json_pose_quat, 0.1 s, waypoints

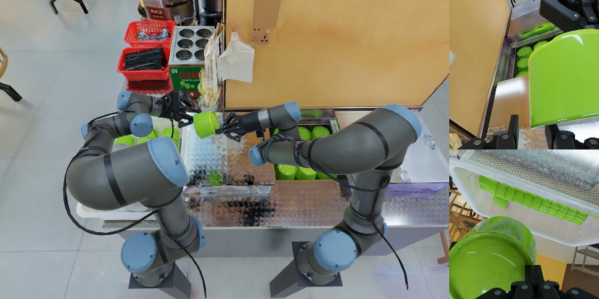R 458 60 341, 0 91 -41, -94 -14 -31, 3. L 550 148 337, 23 -82 -53, -93 -3 -36, 30. Camera -197 44 1188, 56 -1 -83, -1 -100 0
{"right": {"position": [0.458, 0.060, 0.341], "rotation": [0.444, -0.689, 0.482, 0.311], "gripper": 0.003}, "left": {"position": [0.550, 0.148, 0.337], "rotation": [0.204, 0.566, -0.666, 0.441], "gripper": 0.030}}

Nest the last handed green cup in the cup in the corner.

{"right": {"position": [0.458, 0.061, 0.341], "rotation": [0.443, -0.688, 0.483, 0.312], "gripper": 0.000}, "left": {"position": [0.549, 0.147, 0.335], "rotation": [0.205, 0.565, -0.666, 0.441], "gripper": 0.027}}
